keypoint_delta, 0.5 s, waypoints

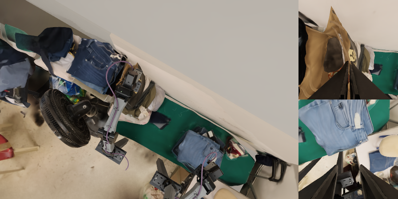R 338 1324 -297, 16 99 0, 69 -11 -72, 44. L -89 1250 277, 16 87 47, 91 6 -42, 2. Camera 1698, 0 99 12, 100 0 0

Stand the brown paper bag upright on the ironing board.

R500500500497500503503499497 L504452476501493510510493507
